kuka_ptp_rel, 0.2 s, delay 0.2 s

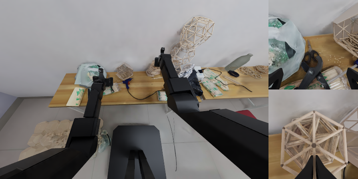R joints -39 0 7 -55 -3 -11 59, 752 -196 182, 57 -7 -82, -11 -99 1, 4. L joints 7 -8 0 86 1 -1 -34, 617 268 157, 85 7 -51, 1 -99 -13, 99. Torso joints 26. Base. Camera 217 24 659, 50 0 -87, 0 -100 0

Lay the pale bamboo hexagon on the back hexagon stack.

R: PTP_REL {A1 -1.03, A2 0.00, A3 -0.07, A4 1.59, A5 -0.10, A6 0.05, A7 -0.76}
R: GRIP(0.0)
